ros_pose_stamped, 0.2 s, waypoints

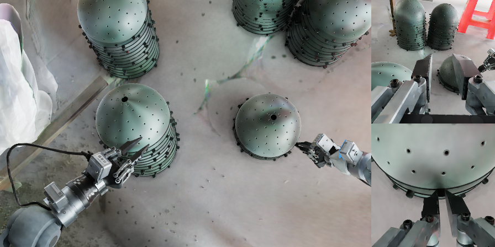R 473 -293 52, 28 60 -75, 91 -42 1, 10. L 317 147 403, 79 -57 -24, -54 -82 15, 24. Camera 145 10 1332, 25 5 -97, 19 -98 0
right_pose: {position: {x: 0.4732, y: -0.2933, z: 0.0521}, orientation: {x: -0.787, y: -0.506, z: -0.299, w: 0.186}}
right_gripper: {position: 0.0097}
left_pose: {position: {x: 0.3168, y: 0.1466, z: 0.4030}, orientation: {x: 0.766, y: -0.181, z: 0.571, w: 0.235}}
left_gripper: {position: 0.0238}

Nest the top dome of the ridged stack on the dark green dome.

right_pose: {position: {x: 0.4708, y: -0.2950, z: 0.0470}, orientation: {x: -0.788, y: -0.506, z: -0.298, w: 0.186}}
right_gripper: {position: 0.0000}
left_pose: {position: {x: 0.3168, y: 0.1466, z: 0.4030}, orientation: {x: 0.765, y: -0.181, z: 0.571, w: 0.235}}
left_gripper: {position: 0.0244}
